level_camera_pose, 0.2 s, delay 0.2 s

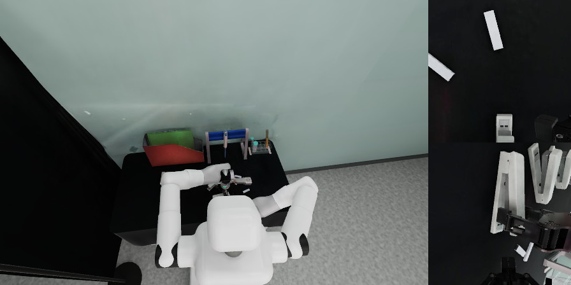R 107 1183 478, -22 68 70, -22 -73 65, 0. L 47 1204 507, 0 100 -1, 14 -1 -99, 44. Camera 1247, -2 79 62, 100 2 0
R527796369478568570478427565000 L512801377500600499514499401044

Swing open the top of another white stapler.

R526797371478568570478427565000 L511801377499600499514500401000
